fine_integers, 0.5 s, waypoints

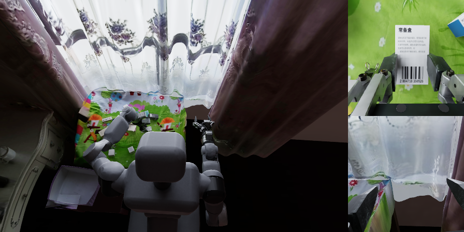R 546 -224 387, 96 12 -25, 12 -99 2, 88. L 519 184 165, 8 -33 -94, -97 -23 0, 34. Camera -173 -36 1621, 50 1 -87, 6 -100 2
54570,-22417,38747,-24331,-1696,-18822,8820,51917,18407,16514,22732,-18023,3985,3353

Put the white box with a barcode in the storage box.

54570,-22416,38747,-24331,-1696,-18822,8820,51760,18344,16545,22687,-18023,3970,0
